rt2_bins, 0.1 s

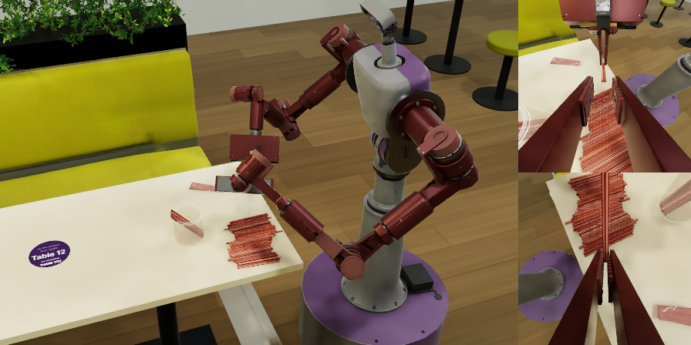R 463 -53 100, 18 54 -82, 95 -31 0, 3. L 504 68 178, -25 -75 -61, -95 32 0, 19. Base. Camera 823 1531 1255, -19 -80 -56, -97 23 0

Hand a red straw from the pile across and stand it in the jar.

0 128 128 128 128 128 128 254 127 124 124 128 129 129 217 128 128 128
